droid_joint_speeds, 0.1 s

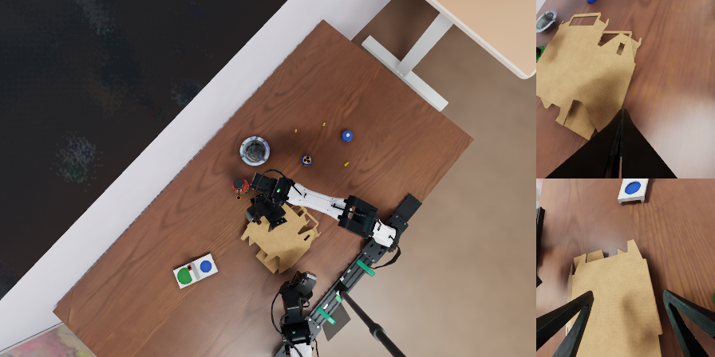R joints 20 127 97 -52 -41 -52, 390 1 87, -11 65 -75, 95 -16 -28, 91. L joints -40 53 14 -10 14 36, 165 66 66, 34 -59 -74, -94 -25 -23, 0. Camera 358 -5 1345, 10 -9 -99, -75 -66 -1

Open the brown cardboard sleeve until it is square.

[0.04, 0.11, 0.16, -0.08, -0.01, -0.06, 0.04, 0.02, 0.01, -0.01, 0.02, 0.03, 0.02, 1.00]
